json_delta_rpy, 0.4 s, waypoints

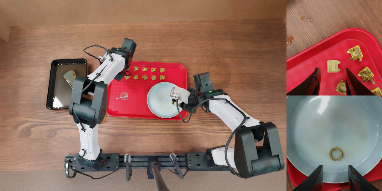R 260 -138 62, 20 41 -89, 94 -32 6, 35. L 425 163 57, 21 28 -94, 84 -54 2, 35. Camera 15 30 928, 31 1 -95, -2 -100 -1

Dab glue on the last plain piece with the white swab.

{"right": {"position": {"x": 0.0, "y": 0.0, "z": 0.1}}, "left": {"position": {"x": -41.8, "y": 1.7, "z": 72.8}, "rotation": {"roll": 1.3, "pitch": 1.3, "yaw": -33.1}, "grip": 0.37}}
